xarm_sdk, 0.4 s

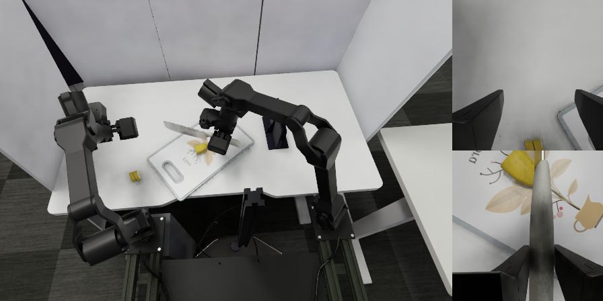R 284 21 120, 6 17 -98, 93 -37 -1, 15. L 287 371 194, 56 7 -82, 13 -99 1, 57. Camera -163 26 840, 48 -2 -88, -7 -100 -2
right.set_servo_cartesian([283.7, 20.9, 120.4, -179.5, -10.3, 68.0])
right.set_gripper_position(152)
left.set_servo_cartesian([287.0, 371.5, 193.9, 179.6, -34.6, 7.8])
left.set_gripper_position(562)

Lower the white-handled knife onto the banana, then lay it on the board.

right.set_servo_cartesian([249.6, 15.4, 119.9, -179.1, -10.0, 34.6])
right.set_gripper_position(0)
left.set_servo_cartesian([286.9, 371.5, 193.9, 179.7, -34.6, 7.9])
left.set_gripper_position(564)
